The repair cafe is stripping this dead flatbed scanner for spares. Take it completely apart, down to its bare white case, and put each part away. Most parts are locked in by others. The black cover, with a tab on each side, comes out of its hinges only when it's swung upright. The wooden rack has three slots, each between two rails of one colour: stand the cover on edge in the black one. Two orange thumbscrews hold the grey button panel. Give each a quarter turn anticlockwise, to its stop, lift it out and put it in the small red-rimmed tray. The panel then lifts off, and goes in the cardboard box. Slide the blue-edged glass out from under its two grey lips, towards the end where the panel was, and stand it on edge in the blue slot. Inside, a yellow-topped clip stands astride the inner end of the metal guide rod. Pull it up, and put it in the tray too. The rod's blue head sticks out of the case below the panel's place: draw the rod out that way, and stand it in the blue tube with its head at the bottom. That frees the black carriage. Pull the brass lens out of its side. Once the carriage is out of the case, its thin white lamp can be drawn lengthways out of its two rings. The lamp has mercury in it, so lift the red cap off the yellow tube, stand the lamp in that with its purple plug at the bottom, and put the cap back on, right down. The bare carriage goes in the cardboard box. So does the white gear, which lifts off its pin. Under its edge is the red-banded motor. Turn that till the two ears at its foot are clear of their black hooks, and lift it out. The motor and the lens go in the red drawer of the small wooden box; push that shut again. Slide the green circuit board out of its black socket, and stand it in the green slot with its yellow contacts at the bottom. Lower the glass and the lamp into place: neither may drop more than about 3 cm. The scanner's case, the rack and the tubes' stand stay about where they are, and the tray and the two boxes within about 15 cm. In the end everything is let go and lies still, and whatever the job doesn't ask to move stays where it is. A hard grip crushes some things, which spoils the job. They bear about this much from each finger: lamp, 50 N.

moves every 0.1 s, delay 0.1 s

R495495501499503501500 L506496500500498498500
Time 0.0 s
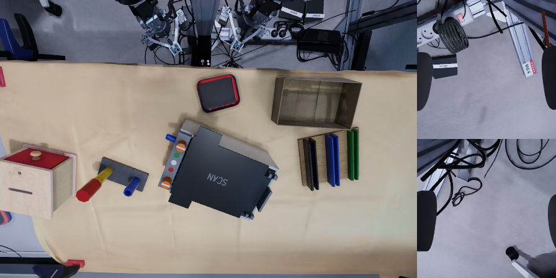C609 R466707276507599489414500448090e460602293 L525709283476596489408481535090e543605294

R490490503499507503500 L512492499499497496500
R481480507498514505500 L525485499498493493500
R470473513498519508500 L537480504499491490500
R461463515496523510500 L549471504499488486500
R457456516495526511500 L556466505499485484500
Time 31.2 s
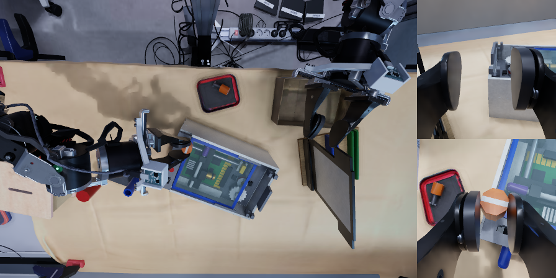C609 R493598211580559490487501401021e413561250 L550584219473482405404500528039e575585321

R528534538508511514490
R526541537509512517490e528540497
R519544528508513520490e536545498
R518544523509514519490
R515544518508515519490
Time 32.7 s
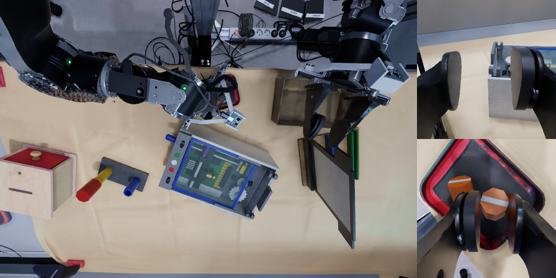C609 R507631230529594480444500417021e440587249 L550584219473482405404500528039e575585321

hold
hold
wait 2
R500500500500500500516
R500500500500500500516
R500500500500500500513
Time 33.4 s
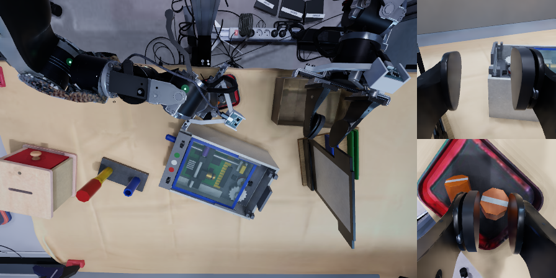C609 R507631229529594480444500417028e440587249 L550584219473482405404500528039e575585321

hold
hold
hold
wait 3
R500492500
R500484500
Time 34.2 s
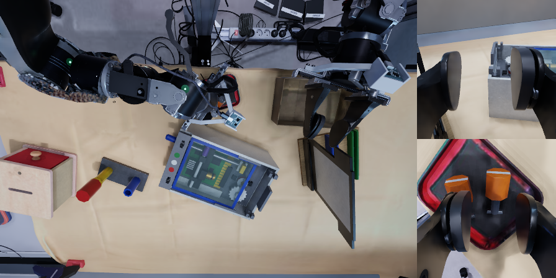C609 R507631229528594481443500418035e440586249 L550584219473482405404500528039e575585321

R500465491495501495500
R499449480491502490500
R485447467488505486500
R469453459486508486500
R450466459487510490489
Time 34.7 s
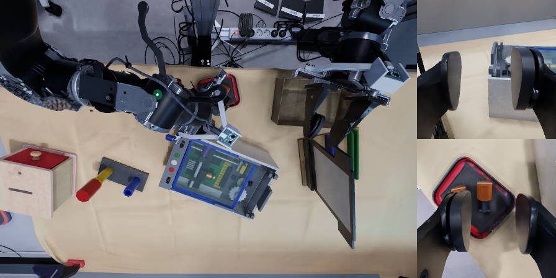C609 R505612222541586470440501420035e434582247 L550584219473482405404500528039e575585321

R440475464490510493489
R433481466492511495486 L494501497501501500500
R431484469494511496491 L487502494502501499500
R430486469494511497488 L472504488503501498500
R430485469494511497492 L459505483503502498500
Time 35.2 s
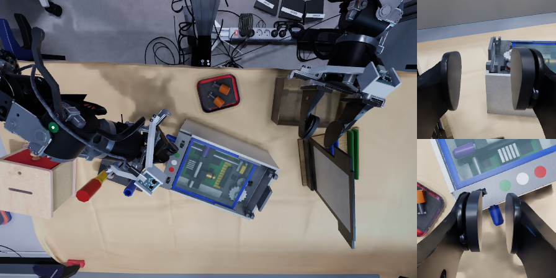C609 R480599204548573451429499429016e412570259 L547586217472487405404501528039e574587319

R434486471495511496492 L448505478505502499500
R438486472495511496500 L443504474505502499500
R454490481496508498493 L439501474508502499500
R468493488497505499500 L440502474511502498500
R486497496 L439502475516502496500
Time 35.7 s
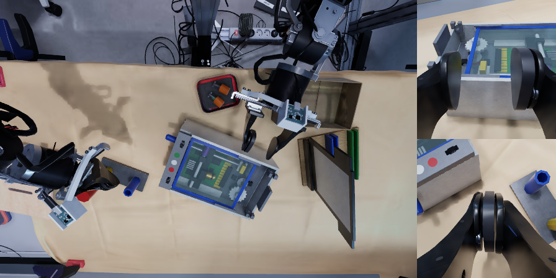C609 R454593192545565438420499440000e403559268 L522593208468506405405503532039e559600305

R493499498 L439502476519502495500
L437500477522502495500
L435500477524502494500e443496426
L439497478521502495505e453487428
L445494479517503494505
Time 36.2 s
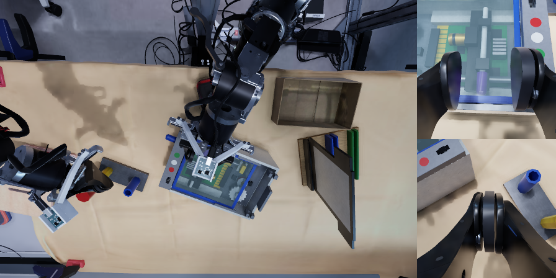C609 R452593191544564437419499441000e402558269 L495602200470550419406500535040e535604279

L462493484512502496500
L474492487506503497500e498481451
L488493491e503489472
L497496494
L501498497
